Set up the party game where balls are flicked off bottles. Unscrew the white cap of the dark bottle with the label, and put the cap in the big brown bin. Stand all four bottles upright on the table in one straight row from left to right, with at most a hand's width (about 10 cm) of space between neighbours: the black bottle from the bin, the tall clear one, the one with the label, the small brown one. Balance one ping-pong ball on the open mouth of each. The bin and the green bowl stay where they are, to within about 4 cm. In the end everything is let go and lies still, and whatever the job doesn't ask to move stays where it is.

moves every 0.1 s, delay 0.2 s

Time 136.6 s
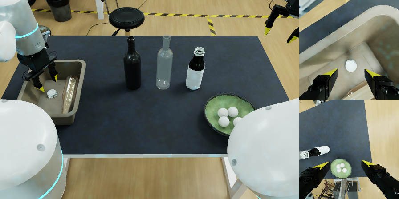C549 R620625434487599501599513489081e627524316 L401684427500600500550500587065e362567319

R516478501500494492500e489490499
R506490502501498497500e496496499
R502498500
hold
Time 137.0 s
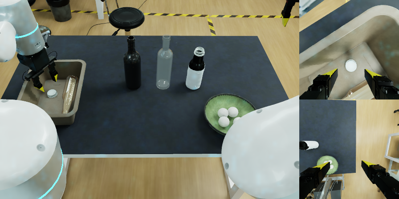C549 R627615433500600500600500500081e621518315 L401684427500600500550500587065e362568318

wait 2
L504498501502503498500e496507493
L514495502507510494500e489526478
L522489503513518490500e483550458
L523482501518521488500e483566443
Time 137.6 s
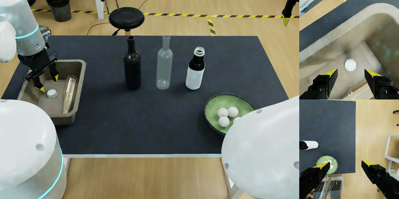C549 R627615433500600500600500500081e621517314 L404684428503600504557495582065e360574314

L515479499520518489500e490570438
L504481497518513493500e498562443
L497487496512506496500e502541460
L496491498505501498500e502517480
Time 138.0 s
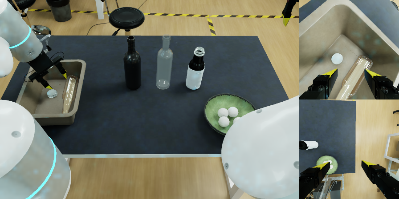C549 R627615433500600500600500500081e621517314 L413679428519595525577470556065e356595298

L496495500
L498497501
hold
hold
